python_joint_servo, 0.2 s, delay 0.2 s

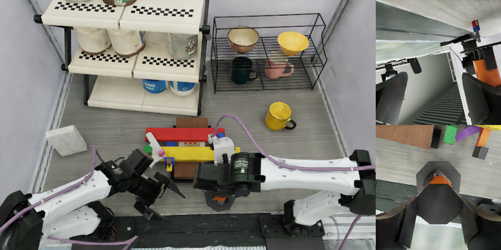R joints 80 77 66 -69 29 68, 89 -75 153, 49 8 -87, 18 -98 1, 58. L joints -44 58 23 -33 38 -103, 49 75 87, -22 -65 -73, 81 -54 24, 80. Camera -193 21 953, 53 0 -85, -2 -100 -1
right.servo_j([1.398, 1.344, 1.148, -1.211, 0.503, 1.181])
right.gripper.move(0.058)
left.servo_j([-0.772, 1.007, 0.409, -0.581, 0.657, -1.793])
left.gripper.move(0.080)

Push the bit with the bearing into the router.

right.servo_j([1.396, 1.343, 1.142, -1.193, 0.498, 1.180])
right.gripper.move(0.018)
